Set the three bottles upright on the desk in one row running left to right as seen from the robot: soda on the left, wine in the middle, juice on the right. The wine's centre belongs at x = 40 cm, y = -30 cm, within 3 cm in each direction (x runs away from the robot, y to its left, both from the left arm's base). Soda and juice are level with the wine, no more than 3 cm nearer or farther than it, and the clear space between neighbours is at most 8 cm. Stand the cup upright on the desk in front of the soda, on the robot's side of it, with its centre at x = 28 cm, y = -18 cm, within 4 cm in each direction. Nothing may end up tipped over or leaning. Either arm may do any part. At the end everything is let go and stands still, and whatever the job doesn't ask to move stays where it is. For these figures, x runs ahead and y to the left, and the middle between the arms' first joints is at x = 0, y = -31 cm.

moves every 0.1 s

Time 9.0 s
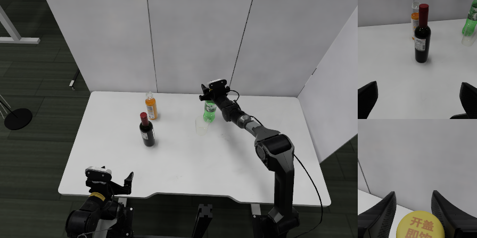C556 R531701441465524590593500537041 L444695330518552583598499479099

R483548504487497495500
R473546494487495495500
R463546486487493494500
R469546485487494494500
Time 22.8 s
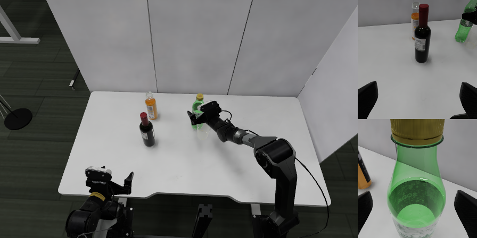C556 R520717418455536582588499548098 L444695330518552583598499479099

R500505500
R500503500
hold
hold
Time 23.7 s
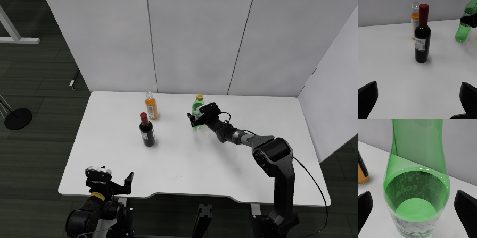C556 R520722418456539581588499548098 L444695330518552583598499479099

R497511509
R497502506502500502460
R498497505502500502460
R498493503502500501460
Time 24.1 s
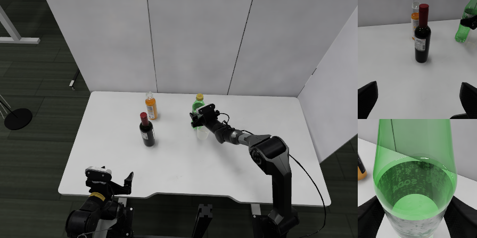C556 R520726419456539581588500547063 L444695330518552583598499479099

R498493503502499501476
R498494502502499501481
R498494502502499501481
R498494502502500501481
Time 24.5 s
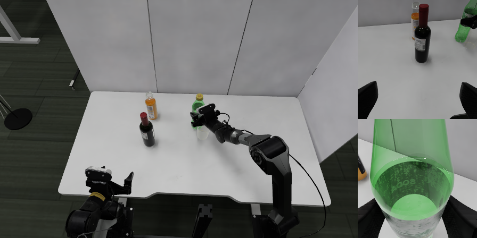C556 R520726419456539581588500548061 L444695330518552583598499479099

R498485503503500501490
R499476503504500502490
R500466502504500502490
R500455502504500502490
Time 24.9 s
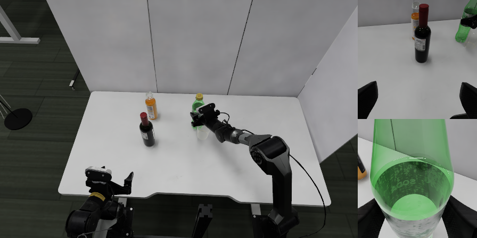C556 R520726419457542580588500548061 L444695330518552583598499479099

R499457503504500502490
R498459504507500503490
R498462505508500504490
R498466505508500504490
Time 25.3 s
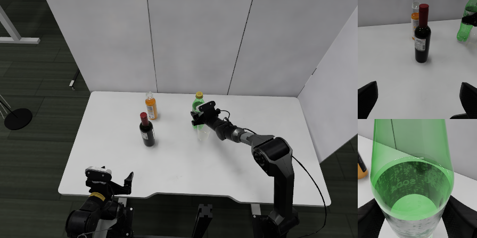C556 R520723419457544579588500548061 L444695330518552583598499479099

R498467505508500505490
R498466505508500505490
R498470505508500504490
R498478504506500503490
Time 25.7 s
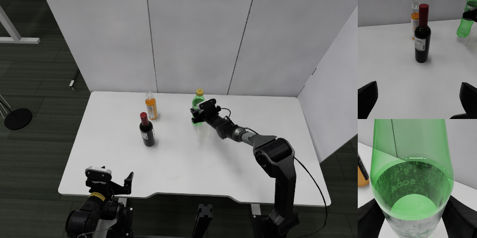C556 R520717419456539581588500548061 L444695330518552583598499479099

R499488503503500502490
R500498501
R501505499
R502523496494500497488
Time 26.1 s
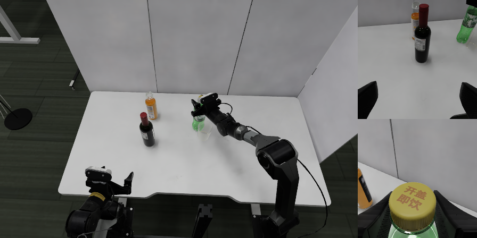C556 R518705422454527584588500548042 L444695330518552583598499479099

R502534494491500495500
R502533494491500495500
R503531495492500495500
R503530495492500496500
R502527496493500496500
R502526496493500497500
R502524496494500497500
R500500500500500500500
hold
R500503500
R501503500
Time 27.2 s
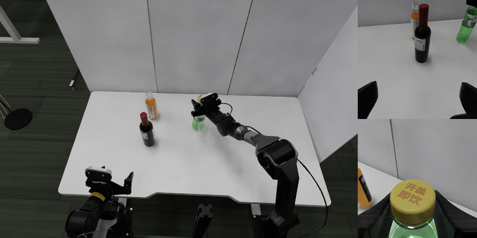C556 R518705422454527584588500548042 L444695330518552583598499479099

R500503500499500500533
R500503499499500500533
R499495501501500501520
R498475504507500504500
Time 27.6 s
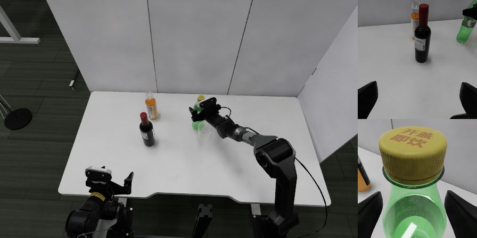C556 R519715420455537581588500548074 L444695330518552583598499479099

R498471505508500504500
R498473505507500504500
R498479503505500503500
R502493497502500501524
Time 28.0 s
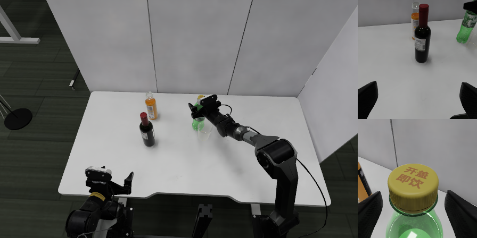C556 R519708421454530583588500548080 L444695330518552583598499479099

R506505490500500500525
R507518488497501498513
R507525489495501497500
R505526492495500497500
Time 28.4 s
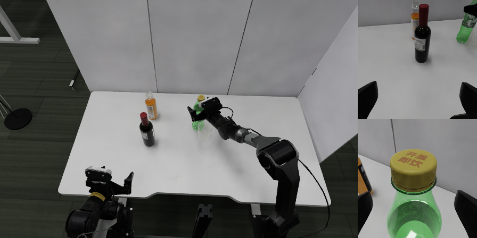C556 R520711418455532583588500548098 L444695330518552583598499479099

R505524495496501498500
R503523497496501498500
R502523497496500498500
R502524497495500498500
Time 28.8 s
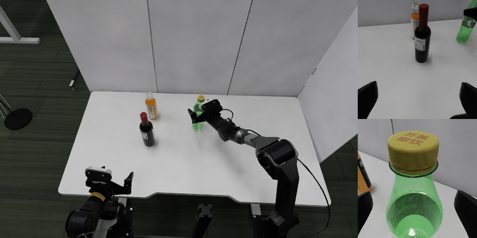C556 R521714418455533583588500548098 L444695330518552583598499479099

R502524497495501498500
R502523497495501498500
R502523498495501498500
R503521498496500498500
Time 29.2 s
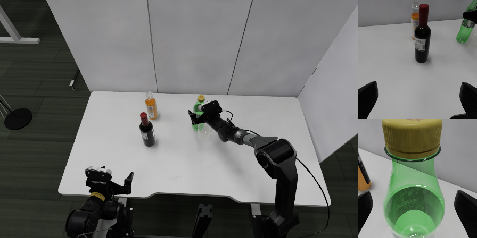C556 R521717418455535582588500548098 L444695330518552583598499479099

R503518498497500498500
R502515498497501498500
R502514497497500498500
R502514497497500498500
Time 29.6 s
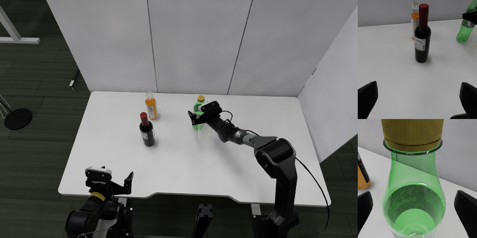C556 R521717418455535582588500548098 L444695330518552583598499479099

R502514498497501499500
R501512498
R501508498
R501503499
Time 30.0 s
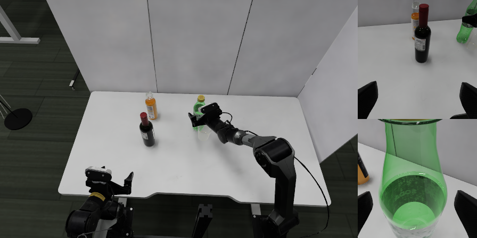C556 R521721417456538582588500547098 L444695330518552583598499479099

hold
hold
hold
R499505503
R498511506
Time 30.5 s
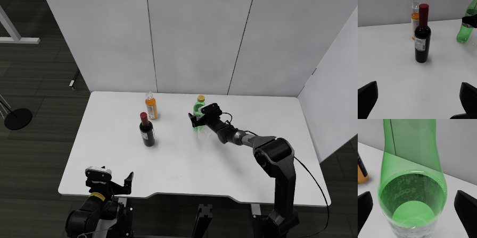C556 R521722417456538582588500547098 L444695330518552583598499479099

R497512507
R496508507501499500500
R497500506502499501460
R497496505502499501460
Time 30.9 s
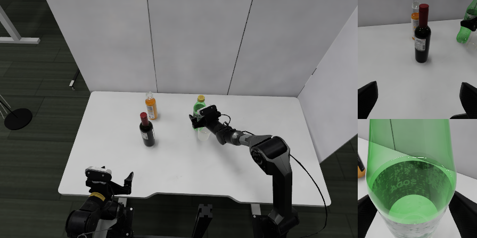C556 R521727418457539581588500547075 L444695330518552583598499479099

R498494504502499501460
R498494503502500501476
R498495503502500501481
R498495503502500501481
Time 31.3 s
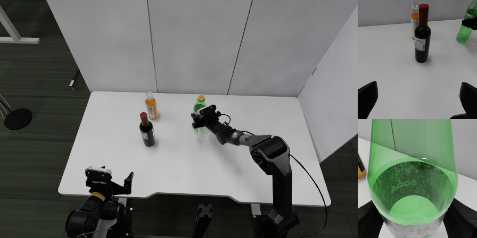C556 R521726418456539581588500548060 L444695330518552583598499479099

R498495503502500501481
R498491503
R499487503
R498484503502500501490
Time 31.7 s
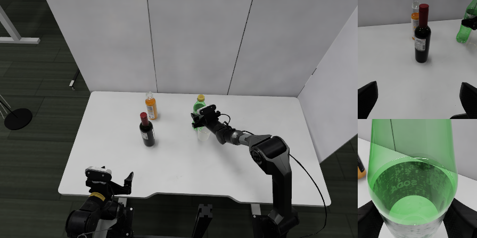C556 R521726419456539581588500548060 L444695330518552583598499479099

R498480504503500502490
R497478506503500502490
R496476507503500502490
R496476506504500502490
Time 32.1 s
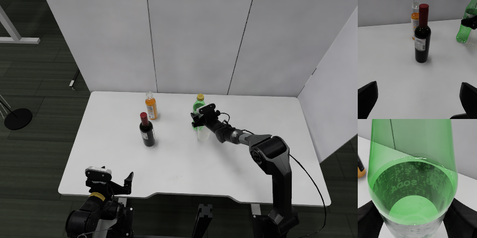C556 R520726419457541580588500548060 L444695330518552583598499479099

R497477505505500503490
R498477505506500503490
R498477505506500503490
R497476505506500503490
R497477505506500503490
R498478505505500503490
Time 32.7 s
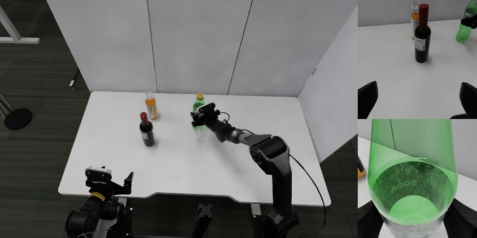C556 R520726420457541580588500548060 L444695330518552583598499479099

R498480504505500503490
R498483502504500502490
R499488501503500501490
R500494501
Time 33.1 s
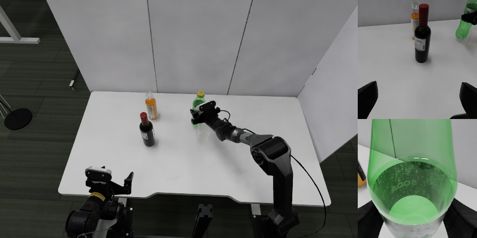C556 R520721421456537582588500547060 L444695330518552583598499479099

hold
hold
hold
hold
R485500495499497500490
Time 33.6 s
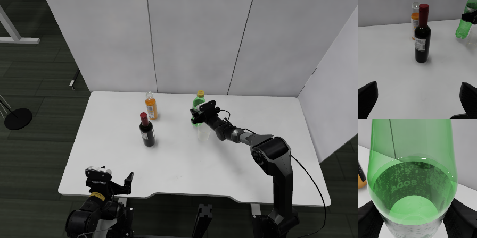C556 R519721421456536582588500548060 L444695330518552583598499479099

R471499491499494500490
R470500491499494500490
R464503485499493500490
R462507481498492499490
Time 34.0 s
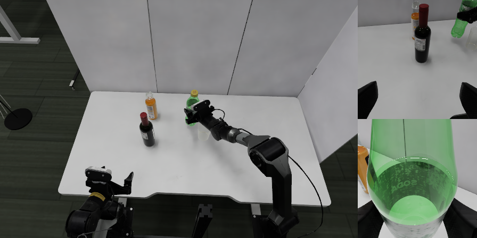C556 R510718419450534580585500553060 L444695330518552583598499479099

R458509479497491499490
R468509483497493499490
R469509481498493499490
R468508479498493499490
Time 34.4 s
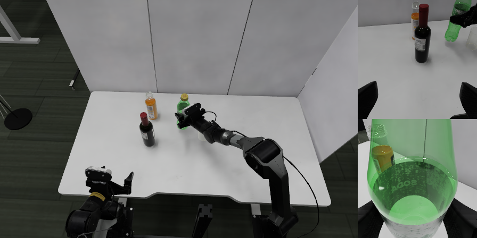C556 R500718413444535575580500559060 L444695330518552583598499479099

R463508475498492499490
R470508479498493499490
R472508480498494499490
R476509482498494498490
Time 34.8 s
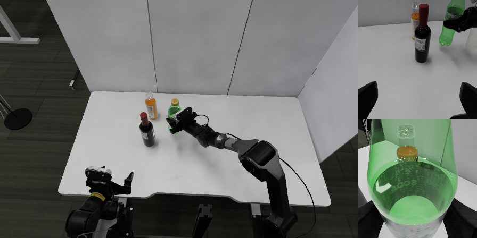C556 R490718407439535571576500566060 L444695330518552583598499479099

R478509484498495498490
R483509487498496499490
R486512489498497499490
R489515491498497499490
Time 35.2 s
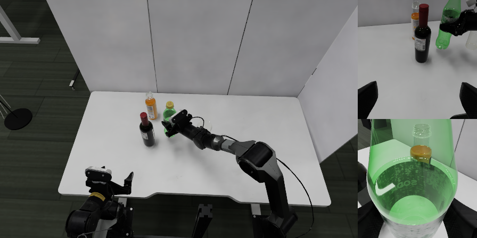C556 R485718403436535568573500568060 L444695330518552583598499479099

R491514493
R493515495
R495513496
R496513496499499499490
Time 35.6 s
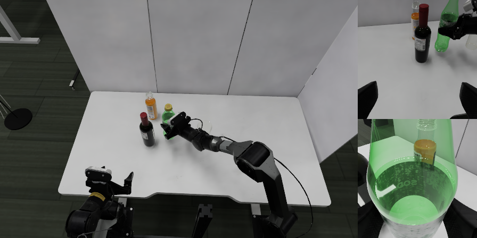C556 R483722402436536567572500569060 L444695330518552583598499479099

R496514496
R497516495
R497516495
R497514496
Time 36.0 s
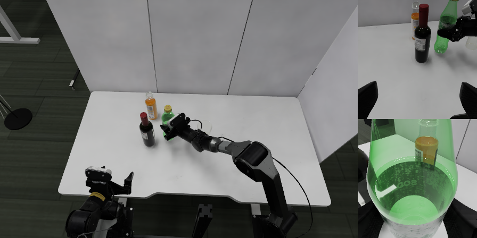C556 R483724402435536567572499570060 L444695330518552583598499479099

R498512496
R499511496
R499509496
R499509496
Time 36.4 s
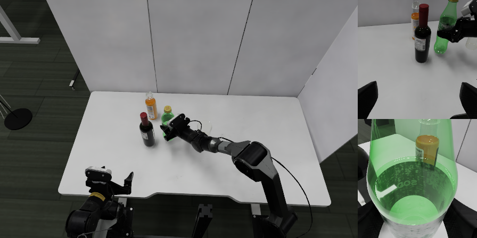C556 R483725402435537567572499570060 L444695330518552583598499479099

R499508496
R500506497
R500503499
hold
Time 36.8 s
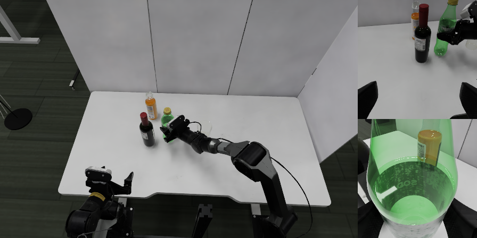C556 R482726401435538566571500570060 L444695330518552583598499479099

hold
hold
R500500500499500500525
R500500500499500500525
R501501500499500499518
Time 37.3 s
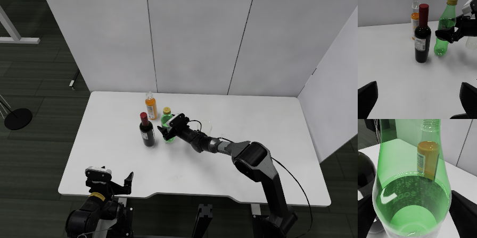C556 R482722402434533568572500570083 L444695330518552583598499479099

R503513498496500497500
R504519497495500495500
R504519497496500496500
R503516497497500496500
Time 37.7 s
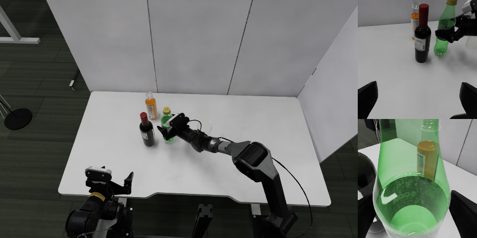C556 R482722402434535567572500570084 L444695330518552583598499479099

R512507488498500497500
R522498480498500498500
R520493482
R521483482
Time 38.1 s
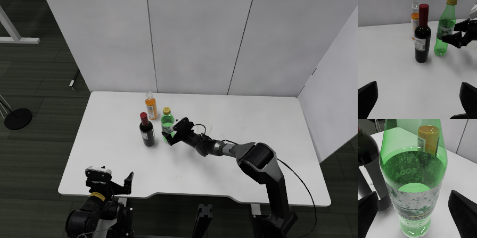C556 R487725396436540565571500570084 L444695330518552583598499479099

R525480480502501501500
R528481477
R532484478501502501506
R535487479501502501506
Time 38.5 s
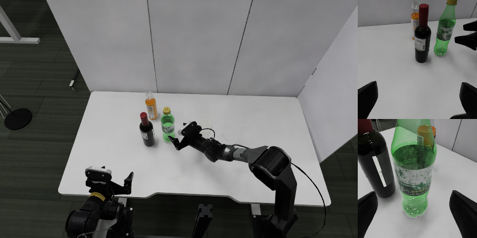C556 R496721387437541565572500570088 L444695330518552583598499479099

R535490481501503500500
R536494486500504500505
R538498491499505499505
R541502495498507498507
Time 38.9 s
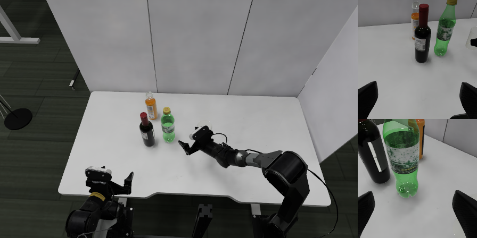C556 R509721382440544567575500566095 L444695330518552583598499479099

R543505497497508497505
R541506497497507497500
R543508498496508497500
R544509497496508497500
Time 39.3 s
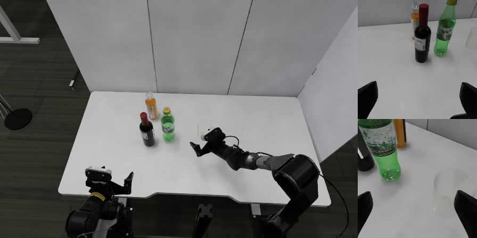C556 R523724381448549570580500559098 L444695330518552583598499479099

R542509496496508496500
R538509496496508497500
R533508497496507497500
R528507499497506497500
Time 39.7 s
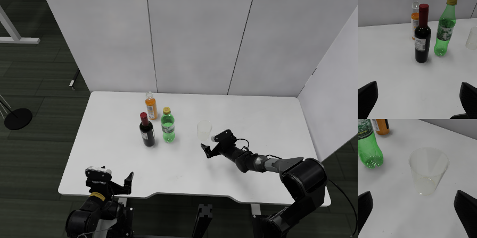C556 R535727380456554571585500552098 L444695330518552583598499479099

R520504499498504498500
R515504502498503499500
R512505504499503499500
R508504504
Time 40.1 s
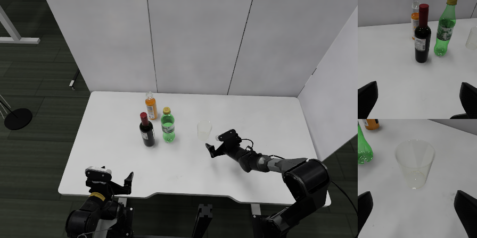C556 R540728380460557572587500549098 L444695330518552583598499479099

R503504505
R501506506
R500505508500501500500
R498503511
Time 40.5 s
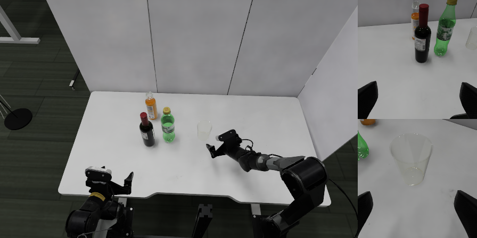C556 R540731381461559571588500548098 L444695330518552583598499479099

R497501512
R497500510
R498499507
R498497505
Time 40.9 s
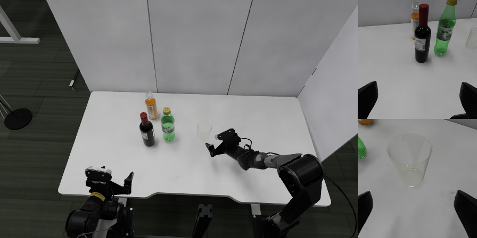C556 R540732383461559571588500548098 L444695330518552583598499479099

R499497505
R499497504
R499496504
R499497504
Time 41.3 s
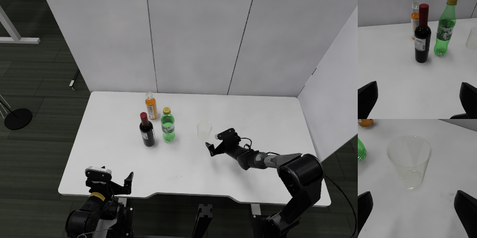C556 R540732383461558572588500548098 L444695330518552583598499479099

R499498502
hold
hold
hold
R491505512
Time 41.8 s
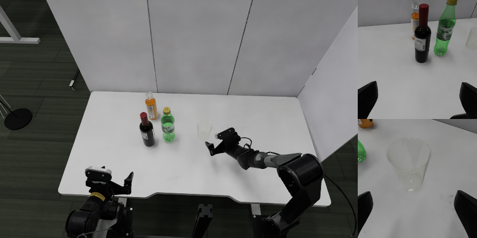C556 R540731384461557572588500548098 L444695330518552583598499479099

R483509523
R484509523
R482510524
R480512527499499499500
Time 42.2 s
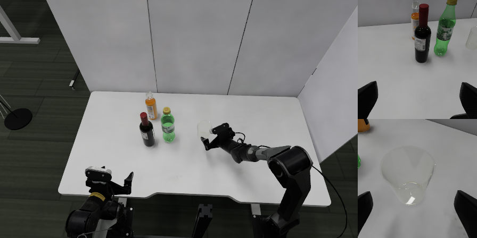C556 R534734393461556573588500548098 L444695330518552583598499479099

R483511522
R486512519
R487513517
R488512515
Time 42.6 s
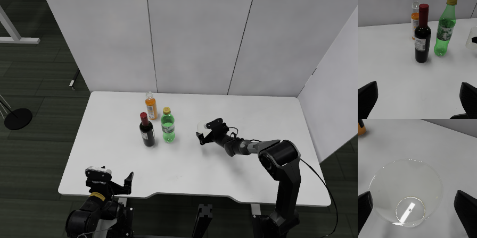C556 R530738401461557572588500548098 L444695330518552583598499479099

R490510511
R494507505499499499495
R497504501499499499495
R498503498499500500492
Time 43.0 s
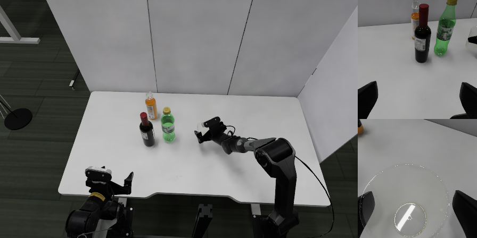C556 R528740404461557572588500548093 L444695330518552583598499479099

R499501498499500500492
R499501498499500500492
R499501498499500500492
R499501498499500500492
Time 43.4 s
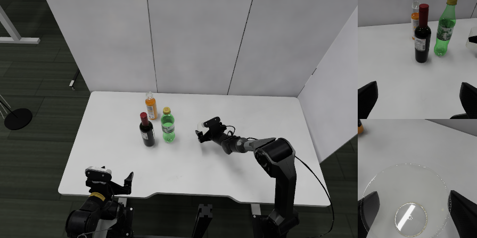C556 R528740404461557572588500548081 L444695330518552583598499479099

R499501498499500500492
R499501498499500500492
R500501499500500500492
R500500500500500500492
